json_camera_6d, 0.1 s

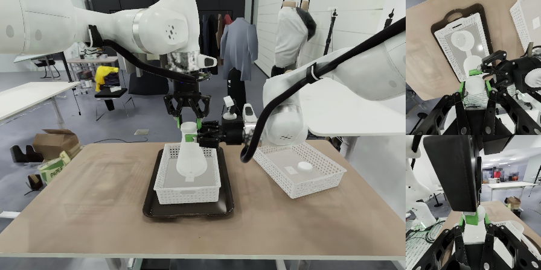R -43 -4 696, -100 1 7, 6 -48 88, 47. L -42 -30 684, 4 88 47, 97 9 -24, 53. Camera 553, -4 -88 -47
{"right": {"position": [-0.043, -0.004, 0.696], "rotation": [-0.039, -0.879, -0.476, 0.062, -0.477, 0.877], "gripper": 0.047}, "left": {"position": [-0.042, -0.030, 0.684], "rotation": [0.253, -0.463, 0.850, 0.967, 0.086, -0.241], "gripper": 0.053}}

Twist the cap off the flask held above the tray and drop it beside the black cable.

{"right": {"position": [-0.043, -0.004, 0.696], "rotation": [-0.038, -0.879, -0.476, 0.060, -0.477, 0.877], "gripper": 0.007}, "left": {"position": [-0.041, -0.029, 0.683], "rotation": [-0.020, -0.469, 0.883, 0.999, -0.045, -0.001], "gripper": 0.012}}
